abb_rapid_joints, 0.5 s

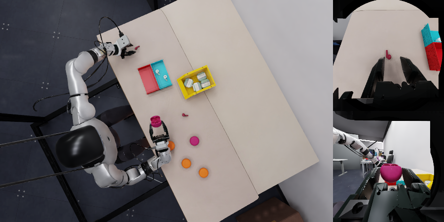R joints -18 -21 6 6 40 -7 71, 257 -26 153, 15 95 26, 99 -17 3, 49. L joints -58 91 -103 26 -109 -6 -22, 294 393 39, 75 0 -66, 2 -100 1, 36. Camera 290 -60 1077, 3 8 -100, 92 -40 0
T_ROB_R: MoveAbsJ [-18.4,-20.9,6.3,5.9,40.3,-7.1,71.4], vmax, fine, tool0;
T_ROB_R: g_MoveTo 49.1;
T_ROB_L: MoveAbsJ [-57.6,90.9,-103.1,26.5,-108.8,-5.6,-22.0], vmax, fine, tool0;
T_ROB_L: g_MoveTo 35.6;

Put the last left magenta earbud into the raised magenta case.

T_ROB_R: g_MoveTo 5.7;
T_ROB_L: MoveAbsJ [-55.6,85.8,-103.1,34.2,-110.8,-5.4,-24.1], vmax, fine, tool0;
T_ROB_L: g_MoveTo 29.5;
